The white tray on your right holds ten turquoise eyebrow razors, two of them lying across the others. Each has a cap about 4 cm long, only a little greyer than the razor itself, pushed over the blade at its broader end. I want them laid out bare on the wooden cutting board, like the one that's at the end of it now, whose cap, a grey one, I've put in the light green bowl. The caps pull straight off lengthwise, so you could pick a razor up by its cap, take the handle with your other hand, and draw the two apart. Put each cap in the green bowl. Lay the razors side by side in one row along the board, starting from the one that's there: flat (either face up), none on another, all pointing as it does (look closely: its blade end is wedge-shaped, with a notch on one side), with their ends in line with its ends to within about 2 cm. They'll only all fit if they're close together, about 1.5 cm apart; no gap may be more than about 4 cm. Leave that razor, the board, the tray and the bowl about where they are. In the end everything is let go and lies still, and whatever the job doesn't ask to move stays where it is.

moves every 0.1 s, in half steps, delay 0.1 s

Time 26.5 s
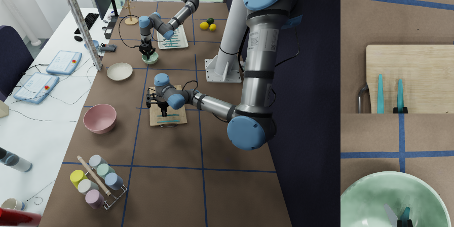C555 R456741557500600500400500504010 L492737410500600500492500600009

R500496500500500500512 L500512502
R500470500500500500510 L500520502
R500442500 L500524502
R508424508500514500500 L502526502
R515414519500528500500 L502524502
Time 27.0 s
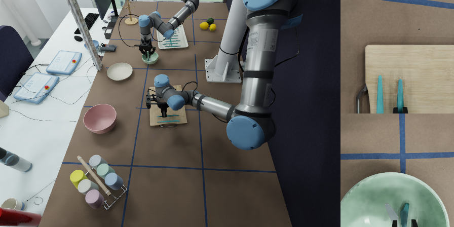C555 R456738557500600501400500504021 L491739410500600500491500600009

R533432537500558500500 L502522502
R550452552500586500500 L502518502
R565472568500612500500 L500514502
R575484577500630500500 L500510502
R581492585500640500500 L500506502
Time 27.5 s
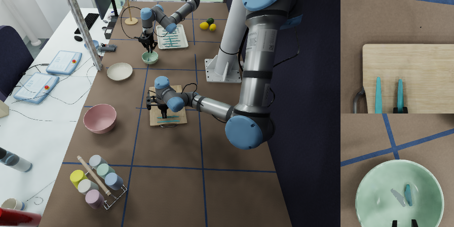C555 R462729563500600501407500537022 L492742410500600500491500600009

R587496587500646500500 L502504502
R591498586500650500500
R591500586500650500500
R593500586500652500500
R593500586500652500500
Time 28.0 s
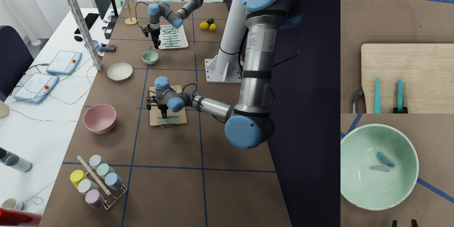C555 R474729576500600500458500591022 L492743410500600500492500600009

R593500586500652500500
R592498588500652500500
R592500588500652500500
R592500588500652500500
R591522586500650500500
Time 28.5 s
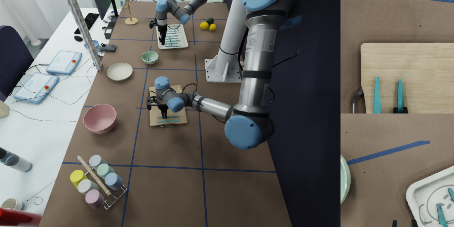C555 R488729589501600500536500593022 L492743410500600500492500600009

R591542586500650500500
R585550581500640500500
R579550575500630500500
R562536558500602500500
R546522542500576500500
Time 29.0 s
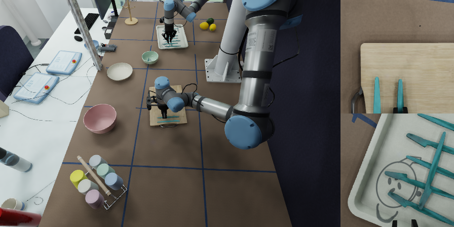C555 R501734602501600500590500543022 L492743411500600500492500600009

R529510525500548500500
R517504513500528500500
R510502506500514500500
R506500502500506500500
hold
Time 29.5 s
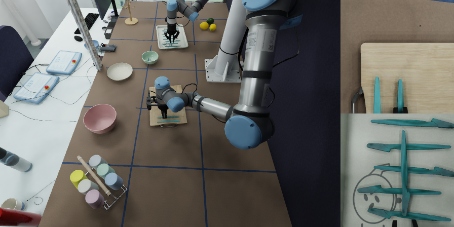C555 R505736606501600500598499518022 L492743411500600500492500600009

hold
hold
hold
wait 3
R498508504 L500500500500502502514
R498516506 L500500500500502502507
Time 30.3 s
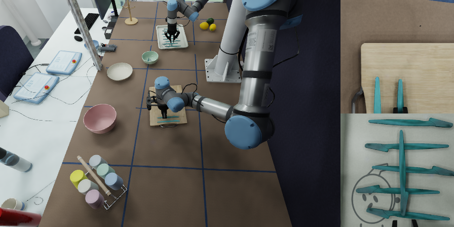C555 R506736606501600500599500517022 L492743410500600500492500600009

R499536516500498502500 L500500500500502502507
R499558526502496502500 L500498502500502500507
R499558524 L500480502
R499554522 L500462502
R499540516 L500436500
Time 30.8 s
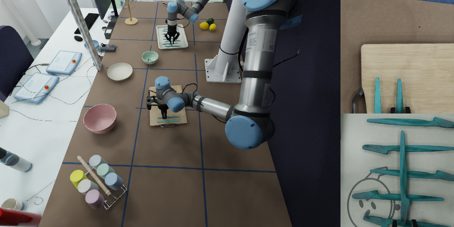C555 R505741608500600500598500519022 L492742411500600500493500600016

R498526510 L500414498
R500516506 L500420498
R500510504 L500432498
R500506504 L500454498
R500504502 L500472498
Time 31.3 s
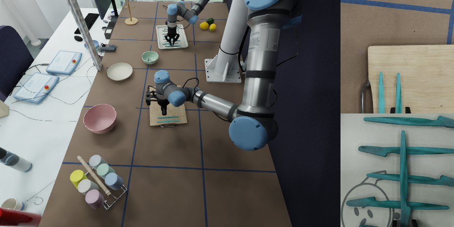C555 R505745609499600500598500519022 L492732411500600500493500600016

L500486498
L500492498
hold
hold
hold
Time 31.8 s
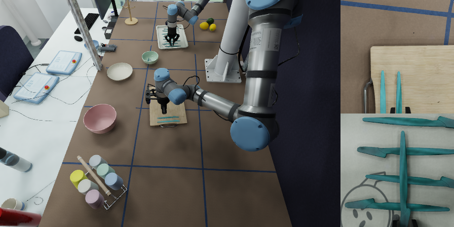C555 R505746610500600501598500519022 L492729410500600500493500600016

hold
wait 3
R500498500498498500478 L500502500500500500511
R500498498498496500478 L500502500500500500511
R500498500498498500478 L500502500500500500511
L500500502500500500511
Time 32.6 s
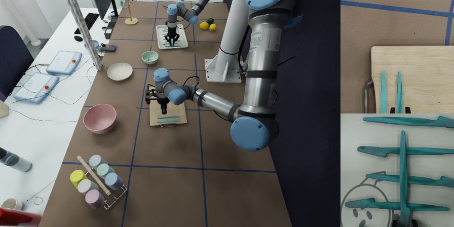C555 R505746609500600500598500520017 L492729410500600500492500600020

R498490502500500500487
R498480502500500500490
R498442502502500500490 L500488502
R500406502502498500490 L500476502
R500392492502486500490 L503446526502490498500
